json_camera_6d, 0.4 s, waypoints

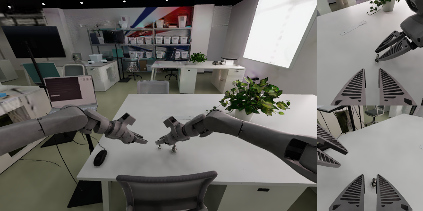R 3 219 790, -53 41 74, 67 -33 66, 34. L -91 200 746, 55 42 72, 64 35 -69, 38. Base. Camera 630, 0 -89 -46
{"right": {"position": [0.003, 0.219, 0.790], "rotation": [-0.516, -0.851, 0.100, 0.671, -0.329, 0.665], "gripper": 0.034}, "left": {"position": [-0.091, 0.200, 0.746], "rotation": [0.543, -0.836, 0.078, 0.638, 0.351, -0.685], "gripper": 0.038}, "base": [0.000, 0.000, 0.000]}

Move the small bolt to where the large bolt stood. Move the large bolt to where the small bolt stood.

{"right": {"position": [0.057, 0.185, 0.753], "rotation": [-0.528, -0.843, 0.102, 0.674, -0.342, 0.655], "gripper": 0.035}, "left": {"position": [-0.090, 0.201, 0.746], "rotation": [0.543, -0.836, 0.076, 0.638, 0.352, -0.684], "gripper": 0.039}, "base": [0.000, 0.000, -0.001]}
